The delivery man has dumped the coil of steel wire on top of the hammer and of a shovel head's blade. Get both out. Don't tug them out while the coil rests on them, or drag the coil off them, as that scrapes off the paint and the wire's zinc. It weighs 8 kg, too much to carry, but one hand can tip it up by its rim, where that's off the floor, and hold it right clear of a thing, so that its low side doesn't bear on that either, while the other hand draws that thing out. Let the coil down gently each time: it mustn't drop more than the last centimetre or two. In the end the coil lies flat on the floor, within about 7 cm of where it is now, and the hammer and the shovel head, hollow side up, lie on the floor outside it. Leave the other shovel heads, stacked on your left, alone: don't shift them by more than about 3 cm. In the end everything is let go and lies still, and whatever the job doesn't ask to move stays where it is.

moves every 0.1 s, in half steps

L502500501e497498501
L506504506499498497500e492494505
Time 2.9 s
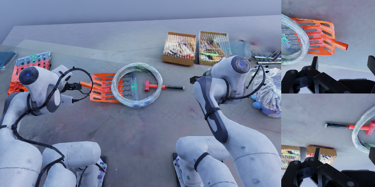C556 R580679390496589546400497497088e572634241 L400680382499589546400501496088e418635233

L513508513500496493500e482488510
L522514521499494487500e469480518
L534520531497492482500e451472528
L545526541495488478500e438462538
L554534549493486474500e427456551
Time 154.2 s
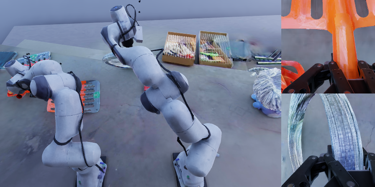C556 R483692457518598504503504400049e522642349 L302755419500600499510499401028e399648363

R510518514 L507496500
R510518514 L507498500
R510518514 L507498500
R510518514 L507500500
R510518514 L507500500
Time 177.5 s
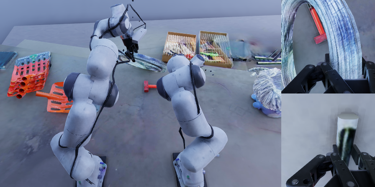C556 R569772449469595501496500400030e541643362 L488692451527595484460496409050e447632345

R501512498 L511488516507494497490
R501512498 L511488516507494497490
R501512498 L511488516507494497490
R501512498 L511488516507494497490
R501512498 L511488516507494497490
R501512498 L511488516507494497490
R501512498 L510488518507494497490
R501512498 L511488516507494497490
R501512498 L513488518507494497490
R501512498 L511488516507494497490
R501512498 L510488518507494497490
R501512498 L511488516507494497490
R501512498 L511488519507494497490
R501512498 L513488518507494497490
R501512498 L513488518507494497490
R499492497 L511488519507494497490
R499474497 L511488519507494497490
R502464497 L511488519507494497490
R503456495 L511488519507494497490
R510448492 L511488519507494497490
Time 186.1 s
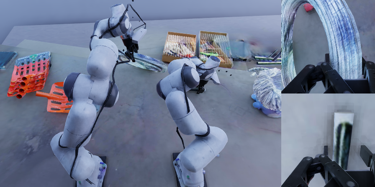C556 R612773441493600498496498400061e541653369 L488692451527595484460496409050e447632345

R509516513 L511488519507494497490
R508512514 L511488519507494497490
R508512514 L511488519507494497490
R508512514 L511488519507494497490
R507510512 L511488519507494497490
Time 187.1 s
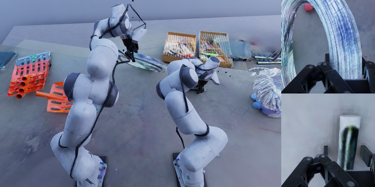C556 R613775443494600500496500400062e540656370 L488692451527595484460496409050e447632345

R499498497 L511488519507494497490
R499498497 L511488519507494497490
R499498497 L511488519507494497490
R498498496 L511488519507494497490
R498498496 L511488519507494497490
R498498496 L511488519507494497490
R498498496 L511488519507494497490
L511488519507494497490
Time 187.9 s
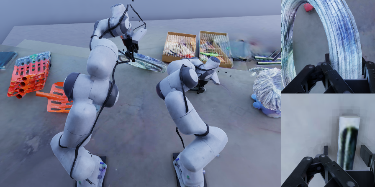C556 R613775443493600500496499400062e540656370 L488692451527595484460496409050e447632345

L511488519507494497490
L511488519507494497490
R498498499500500500460 L511488519507494497490
R498496499500500500460 L511488519507494497490
R498496499500500500460 L511488519507494497490
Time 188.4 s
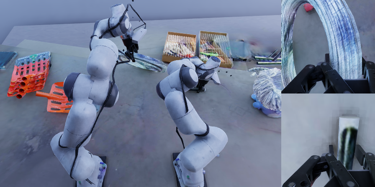C556 R614774443493600500496499400037e540656370 L488692451527595484460496409050e447632345

R495502497500498500460 L511488519507494497490
R494504498500498500470 L511488519507494497490
R494504498500498500469 L511488519507494497490
R494504498500498500469 L511488519507494497490
R494504498 L511488519507494497490
R494504498 L511488519507494497490
R494504498 L511488519507494497490
R494504498 L511488519507494497490
R494504498 L511488519507494497490
R494504498 L511488519507494497490
R494504498 L511488519507494497490
R494504498 L511488519507494497490
R497498498 L511488519507494497490
R499490497 L511488519507494497490
R502486497 L511488519507494497490
R505480496 L511488519507494497490
R509476496 L511488519507494497490
R515472495 L511488519507494497490
R522472495 L511488519507494497490
R530470493 L511488519507494497490
R542470494 L511488519507494497490
R552470493 L511488519507494497490
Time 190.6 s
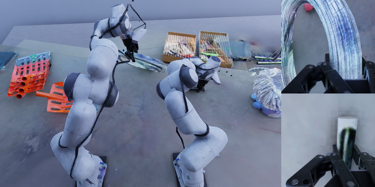C556 R614774443493600500496499400031e541656370 L488692451527595484460496409050e447632345

R565470491 L511488519507494497490
R577470490 L511488519507494497490
R584470492 L511488519507494497490
R585472493 L511488519507494497490
R573472497 L511488519507494497490
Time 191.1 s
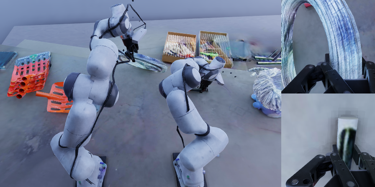C556 R620774441492600500497500400031e544656371 L488692451527595484460496409050e447632345

R567476500 L511488519507494497490
R564480500 L511488519507494497490
R561482501 L511488519507494497490
R563484502 L511488519507494497490
R567488500499502494490 L511488519507494497490
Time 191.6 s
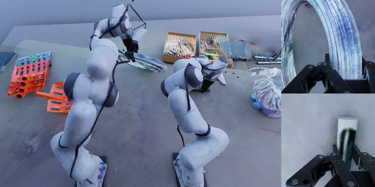C556 R623774441490600500497500400031e546656372 L488692451527595484460496409050e447632345

R568490501499502494490 L511488519507494497490
R569492499498502492490e520524517 L511488519507494497490
R571496500498502492490e520528517 L511488519507494497490
R569496499498502492490 L511488519507494497490
R567496500498502492490 L511488519507494497490
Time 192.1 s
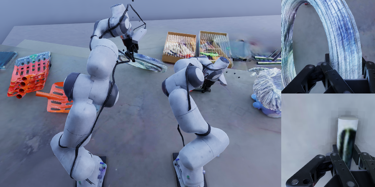C556 R624774441489599500497500400031e548656373 L488692451527595484460496409050e447632345

R567496500499502490490 L511488519507494497490
R564496500499502490490 L511488519507494497490
R564496500499502490490 L511488519507494497490
R564496500499502490490 L511488519507494497490
R564496500499502490490 L511488519507494497490
R564496500499502490490 L511488519507494497490
R564496500499502490490 L511488519507494497490
R564496500499502490490 L511488519507494497490
R564496500499502490490 L511488519507494497490
R564496500499502490490 L511488519507494497490
R564496500499502490490 L511488519507494497490
R500500500500500500490 L511488519507494497490
L511488519507494497490
L511488519507494497490
L511488519507494497490
R500500500500500500524 L511488519507494497490
R500500500500500500524 L511488519507494497490
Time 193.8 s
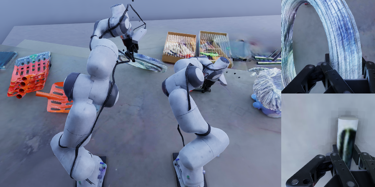C556 R624774441489599500497500400034e548657373 L488692451527595484459496409050e447632345

R500500500500500500524 L511488519507494497490
R506498499498502499517 L511488519507494497490
R511494498 L511488519507494497490
R513492499 L511488519507494497490
R510492499 L511488519507494497490
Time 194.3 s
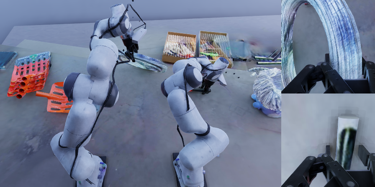C556 R624775440489599500498500400055e546658373 L488692451527595484459496409050e447632345

R505494503 L511488519507494497490
R501496503 L511488519507494497490
L511488519507494497490
L511488519507494497490
L511488519507494497490
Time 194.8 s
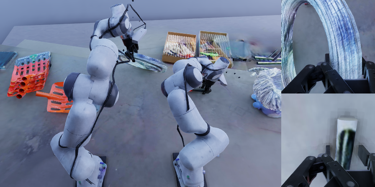C556 R624774440489599500497500400055e546658373 L488692451527595484459496409050e447632345

R498476503500500500507 L511488519507494497490
R498454503500500500507 L511488519507494497490
R496418502500500500520 L511488519507494497490
R489388498499500502514 L511488519507494497490
R477368495499500502522 L511488519507494497490
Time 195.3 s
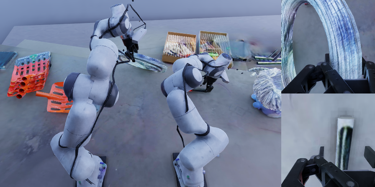C556 R625764442490600500496500400075e545655371 L488692451527595484459496409050e447632345

R465362495501498503510e498398440 L511488519507494497490
R469400490501498503508e502414449 L511488519507494497490
R472444484 L511488519507494497490
R482480479 L511488519507494497490
R492500476 L511488519507494497490
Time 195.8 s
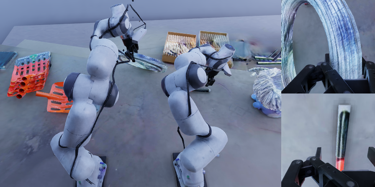C556 R621749443489599502497502400084e545645365 L488692451527595484459496409050e447632345

R498506477 L511488519507494497490
R497506482 L511488519507494497490
R496502488 L511488519507494497490
R496498495 L511488519507494497490
R497496501 L511488519507494497490
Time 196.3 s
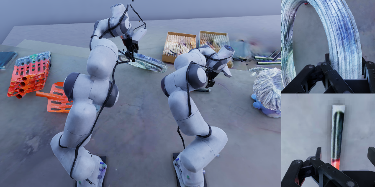C556 R621750440489599499497499400084e545644365 L488692451527595484459496409050e447632345

R498494503 L511488519507494497490
R501496503 L511488519507494497490
L511488519507494497490
L511488519507494497490
L511488519507494497490
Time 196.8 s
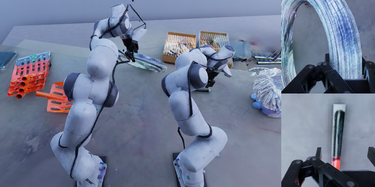C556 R621749440489599500497500400084e545643364 L488692451527595484459496409050e447632345

L511488519507494497490
L511488519507494497490
L511488519507494497490
L511488519507494497490
L511488519507494497490
L511488519507494497490
R497496505e497502501 L511488519507494497490
R480478516501500498500e489494491 L511488519507494497490
R456450531505498496500e477480476 L511488519507494497490
R423416550509496494500e464464456 L511488519507494497490
R389380562513494494500e455448433 L511488519507494497490
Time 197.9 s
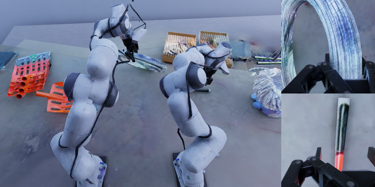C556 R615744445492600502498502400084e542640360 L488692451527595484459496409050e447632345

R358354566517492496500e453432413 L511488519507494497490
R336336559518492497500e460422396 L511488519507494497490
R322328548521494501500e472416385 L511488519507494497490
R314326535520496506500e487416375 L511488519507494497490
R311330517520496510500e506416376 L511488519507494497490
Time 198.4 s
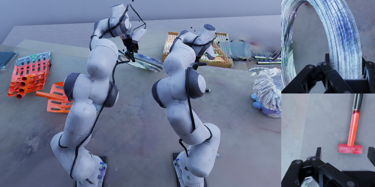C556 R583714456495599513503513401084e534628342 L488692451527595484459496409050e447632345

R315340503519496515500e525420379 L511488519507494497490
R322354489516498520500e543424385 L511488519507494497490
R331374478512498522500e561432397 L511488519507494497490
R345396468505500525500e576438414 L511488519507494497490
R359418465503500525500e586448432 L511488519507494497490
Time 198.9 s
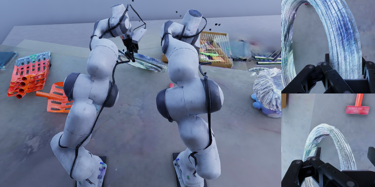C556 R549688453487597522502522402084e539616322 L488692451527595484459496409050e447632345

R372440463498500525500e592456449 L511488519507494497490
R385462465496500526500e591464468 L511488519507494497490
R399480469492500523500e586474484 L511488519507494497490
R414494471490500520500e578482497 L511488519507494497490
R430500479489500517500e565488506 L511488519507494497490
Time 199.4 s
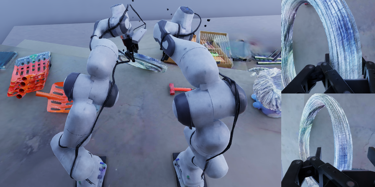C556 R529682447476595518499519402084e552611315 L488692451527595484459496409050e447632345

R446502484491500513500e553492510 L511488519507494497490
R465500492495500508500e537496509 L511488519507494497490
R482496498498502506500e523498505 L511488519507494497490
R492494502 L511488519507494497490
R498494503 L511488519507494497490
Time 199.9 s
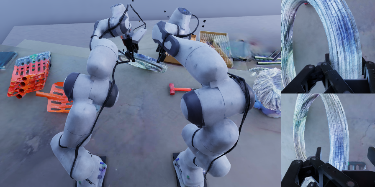C556 R523683445472595515498515401084e557610316 L488692451527595484459496409050e447632345

R500494504 L511488519507494497490
R500494504 L511488519507494497490
R500494504 L511488519507494497490
R501494503 L511488519507494497490
R499496502 L511488519507494497490
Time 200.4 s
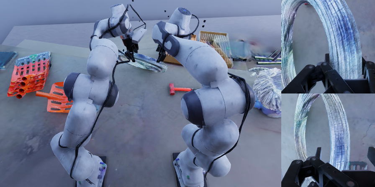C556 R523682445472595516498516401084e558610316 L488692451527595484459496409050e447632345

R499496502 L511488519507494497490
R499496502 L511488519507494497490
R499496502 L511488519507494497490
R499496502 L511488519507494497490
L511488519507494497490
L511488519507494497490
L511488519507494497490
L511488519507494497490
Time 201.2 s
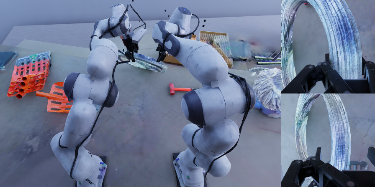C556 R523682445471594516497516401084e558610317 L488692451527595484459496409050e447632345

L511486519507494497490
L511488519507494497490
L511488519507494497490
R491526499 L511488519507494497490
R485552502 L511488519507494497490
R477576507 L511488519507494497490
R474592512 L511488519507494497490
R474590512 L511486519507494497490
